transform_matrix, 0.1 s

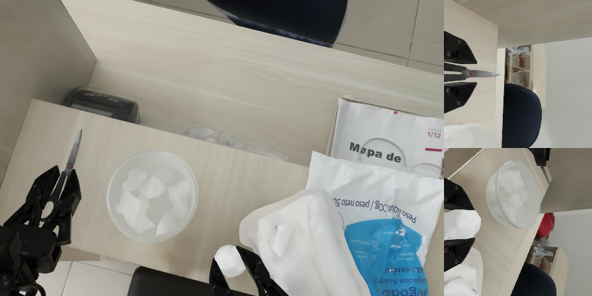R 200 -5 67, 60 55 -57, 66 -75 -4, 37. L 266 300 59, 90 4 -44, 4 -100 -1, 26. Camera 199 7 898, 21 5 -98, 24 -97 0
right matrix: 0.452 0.656 0.605 0.200 0.355 -0.754 0.553 -0.005 0.819 -0.035 -0.573 0.067; gripper: 0.037
left matrix: 0.443 0.038 0.896 0.266 0.007 -0.999 0.039 0.300 0.896 -0.012 -0.443 0.059; gripper: 0.026

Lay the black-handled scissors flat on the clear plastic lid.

right matrix: 0.482 0.562 0.672 0.201 0.277 -0.826 0.491 -0.045 0.831 -0.050 -0.554 0.090; gripper: 0.012
left matrix: 0.440 0.030 0.897 0.265 0.014 -1.000 0.026 0.250 0.898 0.001 -0.441 0.087; gripper: 0.000
